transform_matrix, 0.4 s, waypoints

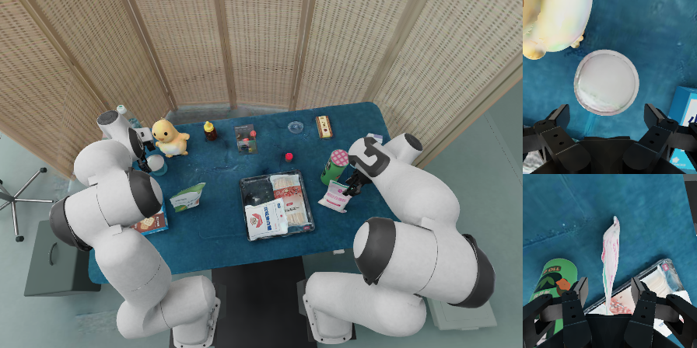R 389 -356 152, -6 34 -94, -87 44 21, 50. L 565 475 96, -1 0 -100, -93 -38 1, 85. Camera 12 -8 1170, 40 -1 -91, -4 -100 -1
right matrix: -0.482 -0.874 -0.058 0.389 -0.832 0.436 0.343 -0.356 -0.274 0.214 -0.938 0.152; gripper: 0.050
left matrix: 0.378 -0.926 -0.007 0.565 -0.926 -0.378 0.003 0.475 -0.005 0.005 -1.000 0.096; gripper: 0.085

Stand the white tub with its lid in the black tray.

right matrix: -0.484 -0.873 -0.066 0.393 -0.833 0.436 0.340 -0.370 -0.268 0.219 -0.938 0.205
left matrix: 0.375 -0.927 -0.006 0.566 -0.927 -0.375 0.001 0.474 -0.003 0.006 -1.000 0.069
